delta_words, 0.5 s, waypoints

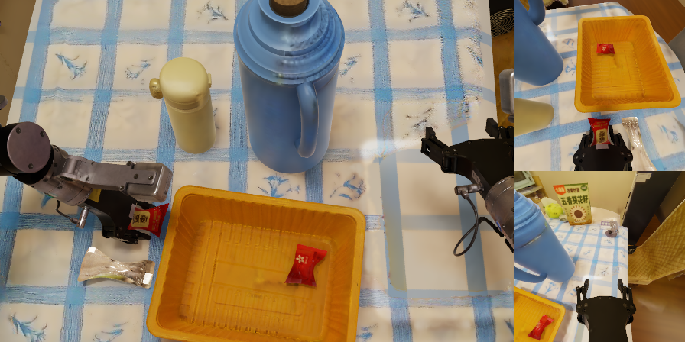R 230 664 316, -10 57 82, 99 0 13, 71. L -205 828 258, 43 90 -8, -18 0 -98, 38. Camera 849, -4 93 38, 100 4 0

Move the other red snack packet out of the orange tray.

L down 2 tipaway 0 open 17
